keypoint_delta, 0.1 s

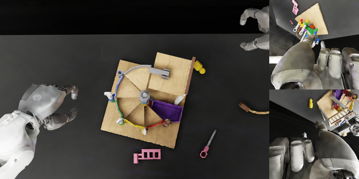R 308 780 316, -26 97 2, -8 0 -100, 53, tips -55 -63 199, -52 -127 199, -26 -77 96, -8 -80 90, 10 -86 79. L -166 808 127, 35 93 8, -8 -6 100, 23, tips -47 79 193, -44 110 193, -25 79 99, -6 81 93, 14 87 84. Camera 1030, 0 98 20, 100 0 0

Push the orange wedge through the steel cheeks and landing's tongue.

R500500500500500505500500496t500499500r500500500l500500500 L484534491481505507483507498t500501500m500500500
